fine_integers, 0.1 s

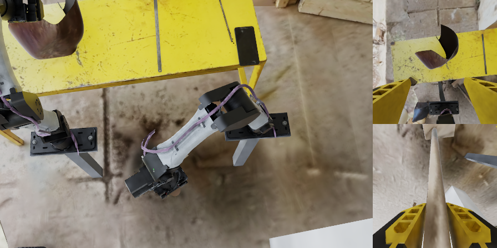R -176 -26 10, -13 -13 -98, 48 -88 5, 34. L 277 349 313, 48 0 -88, -2 -100 -1, 94. Camera -376 -51 1208, 32 -3 -95, -8 -100 0
-17551,-2554,1018,29419,7470,-2408,3369,27709,34915,31321,-30437,283,-7721,9440

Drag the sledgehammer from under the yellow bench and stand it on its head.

-12765,986,1844,29038,9086,-1111,0,27709,34914,31327,-30437,284,-7724,9440
